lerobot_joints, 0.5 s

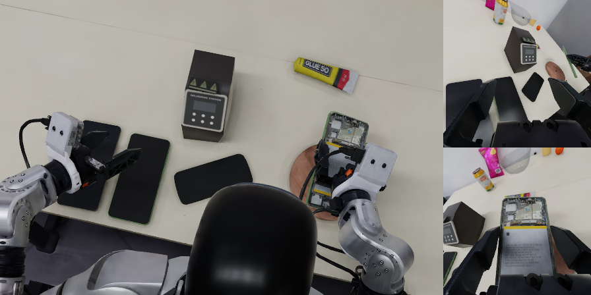R joints -11 -11 -8 -46 74 66 -50, 301 -107 104, 88 20 -44, 4 -94 -35, 76. L joints 33 55 48 -25 -79 47 -34, 220 250 132, 76 -53 -38, -35 -83 44, 82. Camera -68 12 955, 36 9 -93, 23 -97 0
{"right_j1.pos": -11.0, "right_j2.pos": -11.0, "right_j3.pos": -7.6, "right_j4.pos": -46.5, "right_j5.pos": 73.6, "right_j6.pos": 65.6, "right_j7.pos": -50.5, "right_grip.pos": 92, "left_j1.pos": 33.2, "left_j2.pos": 54.6, "left_j3.pos": 47.9, "left_j4.pos": -24.8, "left_j5.pos": -78.5, "left_j6.pos": 47.3, "left_j7.pos": -34.2, "left_grip.pos": 99}

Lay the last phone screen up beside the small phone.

{"right_j1.pos": -10.0, "right_j2.pos": -18.1, "right_j3.pos": -17.4, "right_j4.pos": -43.8, "right_j5.pos": 79.7, "right_j6.pos": 57.3, "right_j7.pos": -20.8, "right_grip.pos": 42, "left_j1.pos": 17.2, "left_j2.pos": 54.1, "left_j3.pos": 37.8, "left_j4.pos": -25.2, "left_j5.pos": -88.6, "left_j6.pos": 43.5, "left_j7.pos": -33.4, "left_grip.pos": 100}
